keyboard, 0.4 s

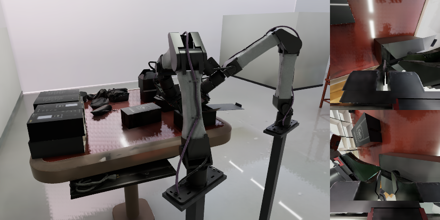R 117 367 1026, -72 67 19, 69 66 29, 32. L 65 382 997, 26 85 45, 81 -45 38, 0. Camera 469, 0 36 93, 100 1 0

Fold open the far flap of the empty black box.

R> a3 r2 w6 i1 e2 x1
